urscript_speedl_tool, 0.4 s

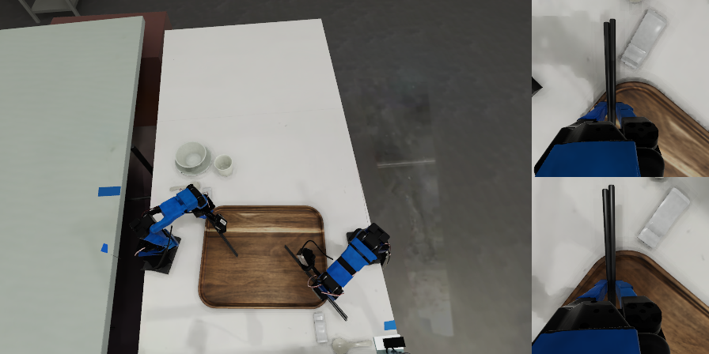R 134 859 72, 0 100 0, -78 0 -63, 9. L -203 852 310, -1 100 0, 78 1 63, 10. Camera 912, -2 89 46, 100 2 0

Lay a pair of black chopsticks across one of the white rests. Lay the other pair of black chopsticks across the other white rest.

speedl(in_tool([0.201, 0.017, 0.020, -0.03, 0.00, -1.35]), a=5) # right
rq_move(255) # right
speedl(in_tool([0.198, -0.023, 0.033, 0.01, 0.00, -1.41]), a=5) # left
rq_move(255) # left
